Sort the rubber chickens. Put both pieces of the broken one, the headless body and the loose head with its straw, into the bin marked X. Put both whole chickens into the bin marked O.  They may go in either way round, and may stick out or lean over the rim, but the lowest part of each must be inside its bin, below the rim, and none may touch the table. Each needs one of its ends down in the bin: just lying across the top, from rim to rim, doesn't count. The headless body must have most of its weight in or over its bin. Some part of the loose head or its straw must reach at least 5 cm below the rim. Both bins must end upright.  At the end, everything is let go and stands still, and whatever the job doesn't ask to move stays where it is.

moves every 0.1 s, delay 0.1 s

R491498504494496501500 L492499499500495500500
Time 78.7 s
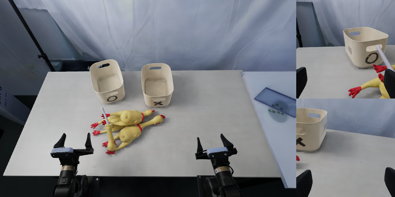C557 R568686317494522597597480510100 L420679318496513599600508503099

R482495508489491502500 L484498499500491500500
R471492513484488503491 L477497497500486500500
R465489516482487504491 L474495496501485499500
R461490517483488504491 L475494495501485499500
R458491516484490504495 L477494495501486500500
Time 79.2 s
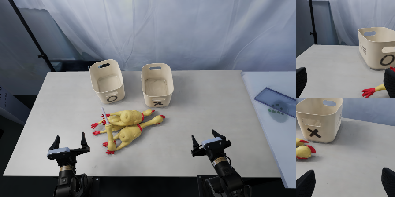C557 R557684321478542588595487530089 L412679318479513597598508520099

R462495513486493503500 L481494495500489500500
R463497511487496501495 L483494495500490500500
R463498511488497499500 L484494495500490499500
R462498512489498499500 L483496494500490499500
R473499510493498498500 L487497496500492499500
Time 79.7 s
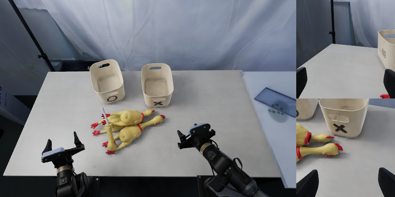C557 R540682326467557575591498541082 L404677316464512592593507536099

R471501507493499498500 L488497495500492499500
R467501506493499498500 L486496494500491499500
R461501506492500498500 L485495493500490499500
R471501506494500498500 L489496495500493499500
R471502505495500498492 L489497495500493499500
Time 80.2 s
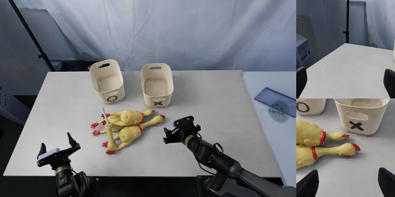C557 R525682328466565567590503543082 L399676314452512587588507547099

R467504504495500497492 L487497494500491499500
R461503503494501498500 L485496492500490499500
R471502503496501498500 L489495494500492499500
R471503502496502498495 L494495497501496499500
R467504502497502498495 L498496500
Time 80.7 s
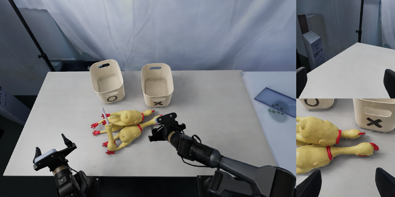C557 R511683328467571562590505543073 L394676311443512581582507556099

R462505502496502497500 L500498501
R472504502498501497500 L500498501
R472504502498502497495 L500497501
R468505500497503498495 L499497501
R462506500497503498500 L500498500
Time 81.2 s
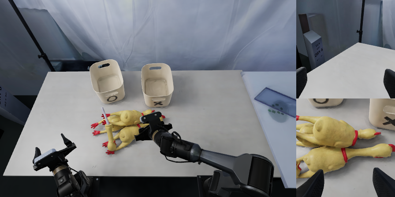C557 R498684328468574559591505542067 L394676311443513581582506556099

R471506500498502498500
R471507499498503498500
R468507498498503498500
R463508498497504498500
R472507498498503499500
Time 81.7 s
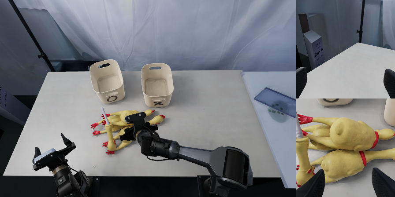C557 R482687328471576558592506539066 L394676311443513581582506557099

R472508497498503499500
R468509497498503499500
R465509497498504499500
R473508497498503498500
R477508497499503498500
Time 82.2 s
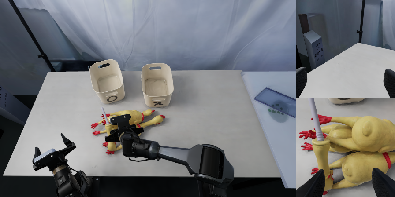C557 R466690326472578556593507536066 L394675311443512581582506557099

R480507497499503499500
R482506498499503499500
R486506499
R489505499
R492505499
